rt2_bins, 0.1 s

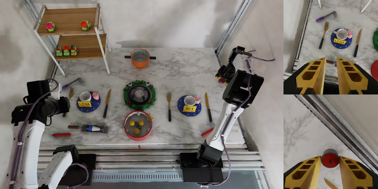R 456 -521 46, 13 -12 -98, -72 -69 -1, 37. L 220 342 200, 54 10 -83, 18 -98 0, 21. Camera -109 -6 850, 50 -1 -86, -1 -100 1

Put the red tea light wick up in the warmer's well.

0 128 133 132 127 127 130 169 128 128 128 128 128 128 193
